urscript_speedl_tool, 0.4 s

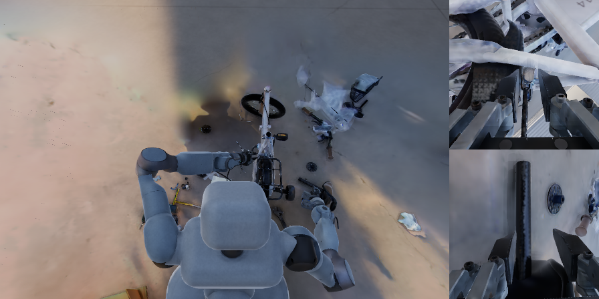R 569 1469 589, 19 64 75, 21 -77 60, 39. L 194 1234 700, 66 59 45, 5 -64 77, 19. Camera 1565, 1 86 51, 100 -1 0

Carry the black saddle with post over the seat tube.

speedl(in_tool([0.008, -0.011, 0.055, -0.01, 0.05, 0.09]), a=5) # right
rq_move(159) # right
speedl(in_tool([0.000, 0.000, 0.000, 0.00, 0.00, 0.00]), a=5) # left
rq_move(206) # left
